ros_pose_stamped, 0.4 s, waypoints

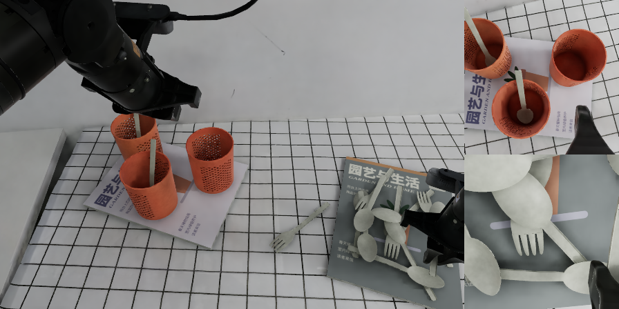R 244 -283 54, -1 0 -100, -45 -89 0, 9. L 365 130 278, 50 -14 -85, -27 -96 -1, 27. Camera 2 24 580, 67 3 -74, 0 -100 -4
right_pose: {position: {x: 0.2442, y: -0.2834, z: 0.0537}, orientation: {x: 0.973, y: -0.231, z: -0.004, w: 0.001}}
right_gripper: {position: 0.0088}
left_pose: {position: {x: 0.3648, y: 0.1304, z: 0.2785}, orientation: {x: 0.954, y: -0.131, z: 0.269, w: 0.034}}
left_gripper: {position: 0.0274}

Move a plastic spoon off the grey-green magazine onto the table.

right_pose: {position: {x: 0.2314, y: -0.2239, z: 0.0625}, orientation: {x: 0.969, y: 0.246, z: -0.004, w: 0.006}}
right_gripper: {position: 0.0000}
left_pose: {position: {x: 0.3648, y: 0.1302, z: 0.2783}, orientation: {x: 0.953, y: -0.131, z: 0.269, w: 0.035}}
left_gripper: {position: 0.0270}
